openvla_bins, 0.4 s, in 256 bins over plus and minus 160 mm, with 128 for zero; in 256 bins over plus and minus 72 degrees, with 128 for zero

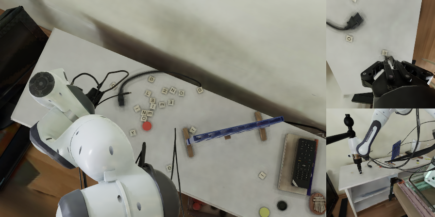R -298 5 1245, 0 18 98, -45 88 -16, 17. Camera 1266, 0 -14 -99

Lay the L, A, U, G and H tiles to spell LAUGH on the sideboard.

131 129 132 128 128 128 0
